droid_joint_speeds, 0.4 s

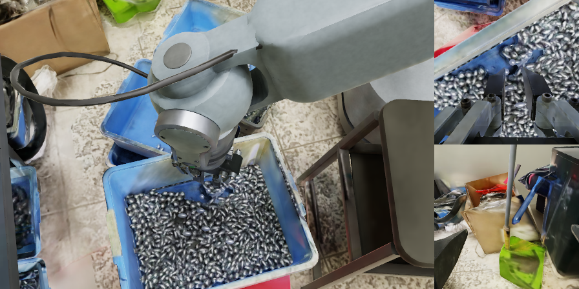R joints -101 62 72 135 42 -34 -25, 412 -322 523, 92 27 -28, 28 -96 -2, 101. L joints 81 35 -19 -81 -35 -25 68, 382 558 478, -2 -9 -100, -98 18 0, 18. Camera 365 824 1121, 1 -46 -89, -100 -6 2

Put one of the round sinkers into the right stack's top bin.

[0.00, 0.00, 0.00, 0.00, 0.00, 0.00, 0.00, 0.00, 0.04, -0.02, -0.01, 0.00, 0.03, 0.01, -0.05, 0.82]
